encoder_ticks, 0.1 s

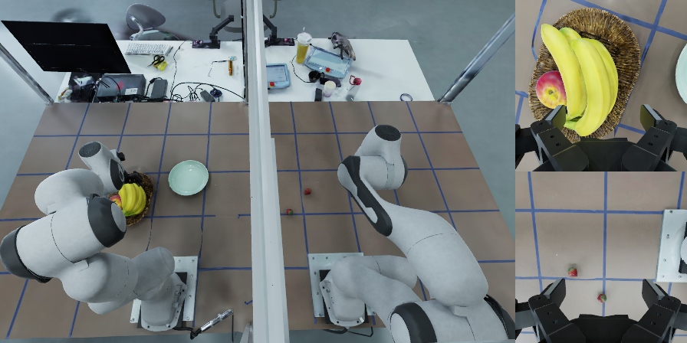R joints 1 -40 -1 -154 -1 113 45, 329 -372 321, -1 -1 -100, -100 -1 1, 85. L joints 31 -6 -7 -151 0 148 -40, 399 544 163, 4 3 -100, 32 -95 -2, 85. Camera -101 12 1244, 47 -3 -88, -2 -100 2
2059,1592,2041,299,2040,3333,2555,85,2398,1982,1966,327,2051,3734,1588,85

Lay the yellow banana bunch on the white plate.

2059,1592,2041,299,2040,3333,2555,85,2402,1992,1963,331,2054,3737,1586,85
